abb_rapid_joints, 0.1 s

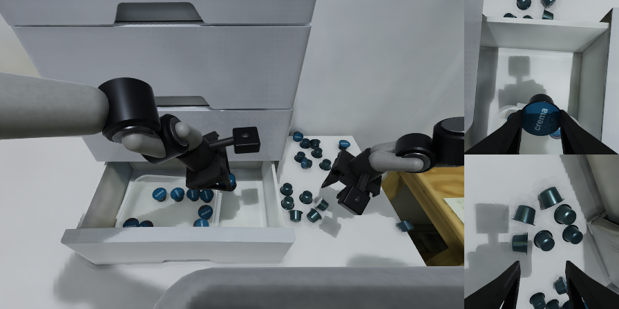R joints -33 86 -49 -129 -33 -24 -45, 391 -186 130, 14 31 -94, 48 81 34, 41. L joints -86 68 -94 -131 41 29 -26, 357 73 213, 14 -45 -88, -99 -9 -11, 34. Torso joints 580. Base. Camera 64 61 589, 70 0 -72, 0 -100 0
T_ROB_R: MoveAbsJ [-32.7,85.8,-48.6,-129.4,-32.8,-24.1,-45.4], vmax, fine, tool0;
T_ROB_R: g_MoveTo 41.1;
T_ROB_L: MoveAbsJ [-85.6,68.0,-94.1,-130.9,41.1,29.3,-26.3], vmax, fine, tool0;
T_ROB_L: g_MoveTo 34.5;
Set_torso [579.8];
Set_base [0.0,0.0,0.0];

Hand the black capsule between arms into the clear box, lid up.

T_ROB_R: MoveAbsJ [-31.6,83.5,-48.6,-126.6,-34.1,-21.6,-47.7], vmax, fine, tool0;
T_ROB_R: g_MoveTo 42.6;
T_ROB_L: MoveAbsJ [-87.0,71.5,-96.5,-130.9,36.3,28.2,-28.9], vmax, fine, tool0;
T_ROB_L: g_MoveTo 32.0;
